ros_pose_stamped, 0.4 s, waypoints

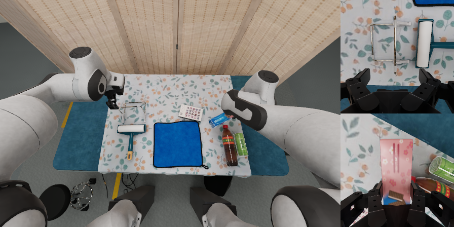R 536 -333 143, -1 -1 -100, -88 -47 1, 44. L 567 305 216, 0 0 -100, -100 -5 0, 85. Camera 221 -1 863, 39 3 -92, 3 -100 -2
right_pose: {position: {x: 0.5361, y: -0.3335, z: 0.1426}, orientation: {x: 0.857, y: -0.516, z: -0.002, w: 0.004}}
right_gripper: {position: 0.0438}
left_pose: {position: {x: 0.5667, y: 0.3054, z: 0.2160}, orientation: {x: -0.726, y: 0.687, z: 0.000, w: 0.000}}
left_gripper: {position: 0.0846}

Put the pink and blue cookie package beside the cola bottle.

right_pose: {position: {x: 0.4751, y: -0.2952, z: 0.1326}, orientation: {x: 0.963, y: -0.269, z: -0.001, w: 0.001}}
right_gripper: {position: 0.0435}
left_pose: {position: {x: 0.5667, y: 0.3052, z: 0.2157}, orientation: {x: -0.725, y: 0.688, z: 0.000, w: 0.000}}
left_gripper: {position: 0.0850}
